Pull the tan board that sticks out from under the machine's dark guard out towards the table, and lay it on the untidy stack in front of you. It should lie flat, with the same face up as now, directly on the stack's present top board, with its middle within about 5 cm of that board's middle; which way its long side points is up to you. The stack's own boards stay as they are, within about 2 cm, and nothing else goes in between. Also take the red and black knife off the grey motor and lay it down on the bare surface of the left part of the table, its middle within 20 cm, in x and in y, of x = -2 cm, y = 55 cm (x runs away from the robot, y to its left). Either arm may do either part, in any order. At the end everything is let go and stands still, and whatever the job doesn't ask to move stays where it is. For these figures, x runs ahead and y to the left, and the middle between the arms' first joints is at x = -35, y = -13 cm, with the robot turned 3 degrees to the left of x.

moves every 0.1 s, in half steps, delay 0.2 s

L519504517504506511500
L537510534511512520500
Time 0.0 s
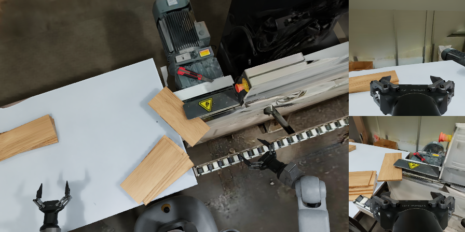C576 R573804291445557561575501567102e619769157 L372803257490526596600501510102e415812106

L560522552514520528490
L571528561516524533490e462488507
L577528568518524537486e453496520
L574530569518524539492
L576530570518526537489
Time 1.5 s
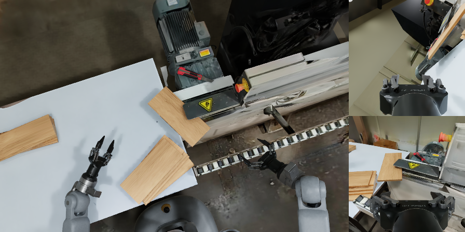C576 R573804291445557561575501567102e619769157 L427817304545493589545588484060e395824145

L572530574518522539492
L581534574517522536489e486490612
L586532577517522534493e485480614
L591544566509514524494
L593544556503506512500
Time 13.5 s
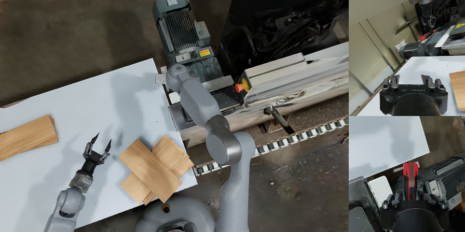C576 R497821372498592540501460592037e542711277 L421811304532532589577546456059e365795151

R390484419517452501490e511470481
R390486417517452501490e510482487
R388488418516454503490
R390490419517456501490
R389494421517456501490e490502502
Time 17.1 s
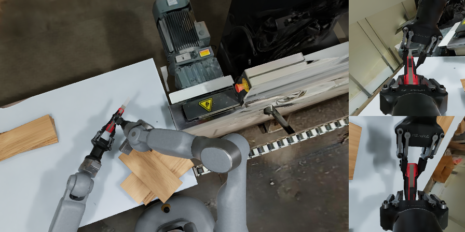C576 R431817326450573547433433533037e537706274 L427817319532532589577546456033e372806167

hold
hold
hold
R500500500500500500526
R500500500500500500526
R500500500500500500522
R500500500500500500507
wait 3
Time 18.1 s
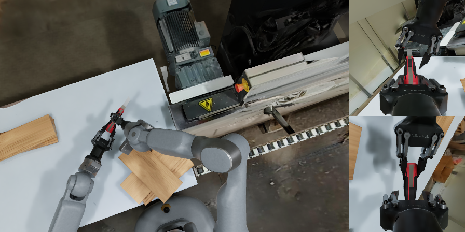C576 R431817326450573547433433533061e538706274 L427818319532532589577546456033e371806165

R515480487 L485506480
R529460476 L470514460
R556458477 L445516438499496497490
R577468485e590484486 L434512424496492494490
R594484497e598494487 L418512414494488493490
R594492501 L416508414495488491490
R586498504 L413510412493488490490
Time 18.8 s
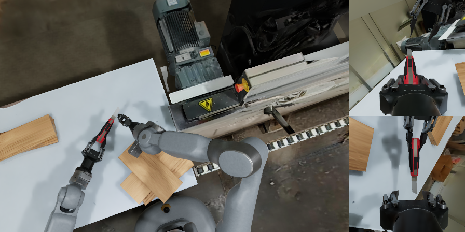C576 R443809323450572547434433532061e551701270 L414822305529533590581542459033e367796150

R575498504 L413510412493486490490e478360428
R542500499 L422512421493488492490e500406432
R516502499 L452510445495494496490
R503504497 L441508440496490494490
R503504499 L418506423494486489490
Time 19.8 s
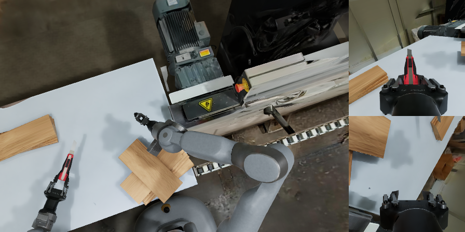C576 R459808324450573547434433533061e566700266 L372827264515539591594522475033e379779108

L400514411492484488490
L398514410493484490490
L399514408493482490490
L399512408492482490490
L399514408492484490490
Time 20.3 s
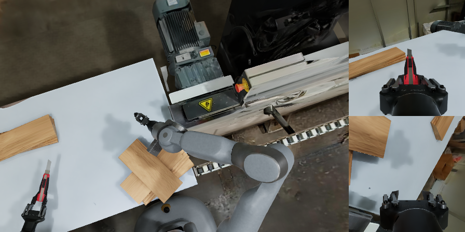C576 R459808324450573547434433533061e566700266 L348830242507543590598511487033e390779098

L398516410492484490490e507502494
L403528414493484490490e501506503
L408532423495486491490
L423550437496492494490
L432562451
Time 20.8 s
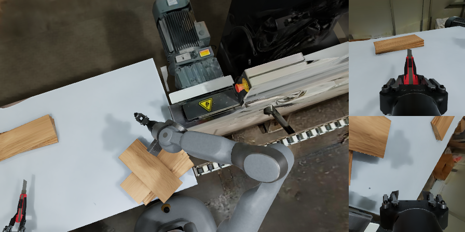C576 R459808324450573547433433533061e566700266 L324835220500549587600501499033e392779097

L446570460
L453566468
L475548482
L488530492
L497512501
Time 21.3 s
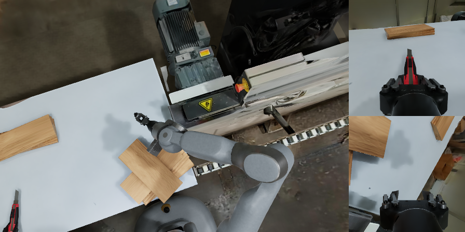C576 R459808324450573547433433533061e566700266 L311850210499550587600500501033e386781102

hold
hold
hold
L500502500500498500523
L500502500500498500523
L503502499500500500520
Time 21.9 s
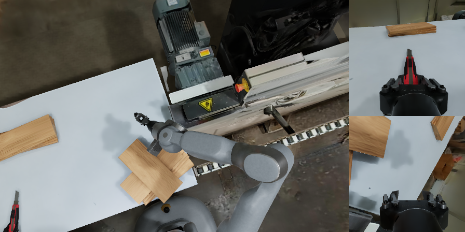C576 R459808324450573547433433533061e566700266 L310852209499550587600499502034e385782103

L502500501500500500506
hold
hold
hold
L501480489
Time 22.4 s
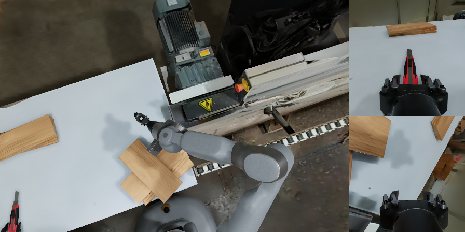C576 R459808324450573547433433533061e566700266 L310852209498550587600500502054e386781103

L500460480
L499442478
L501432478
L503422479
L503418479
L501426483
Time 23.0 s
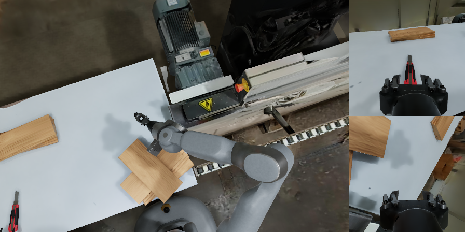C576 R459808324450573547433433533061e566700267 L310840204498550587600499503054e389778099

L502438486
L503468493
L503490499
hold
hold
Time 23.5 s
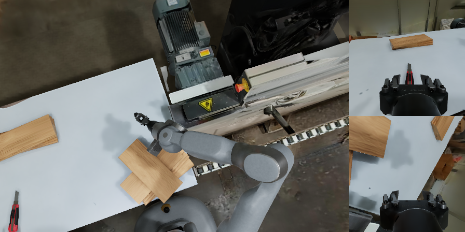C576 R459808324450573547433433533061e566700267 L310826201498549587600500502054e392773095

hold
hold
hold
hold
hold
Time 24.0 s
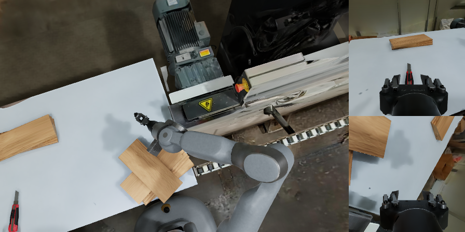C576 R459808324450573547433433533061e566700267 L310826201498550587600500502054e392773095

hold
hold
hold
hold
hold
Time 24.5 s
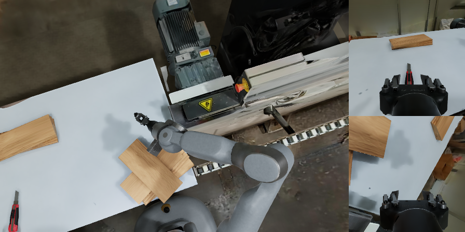C576 R459808324450573547433433533061e566700267 L310826201498550587600500502054e392773095

hold
hold
hold
hold
hold
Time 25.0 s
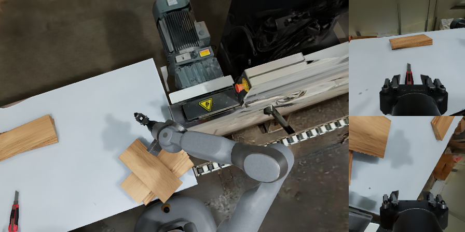C576 R459808324450573547433433533061e566700267 L310826201498550587600500502054e392773095

done
